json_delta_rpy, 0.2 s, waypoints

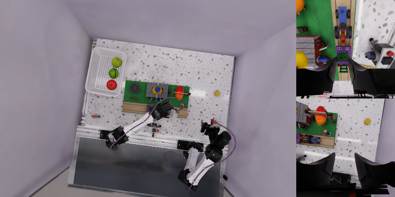R 207 -337 236, 74 12 -66, 15 -99 -1, 56. L 247 -29 119, 2 -32 -95, -100 -3 -1, 35. Camera 274 52 1429, 4 1 -100, 13 -99 -1

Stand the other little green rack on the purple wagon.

{"left": {"position": {"x": -1.0, "y": -0.4, "z": -11.9}, "rotation": {"roll": -0.6, "pitch": 0.4, "yaw": -0.5}, "grip": 0.28}}
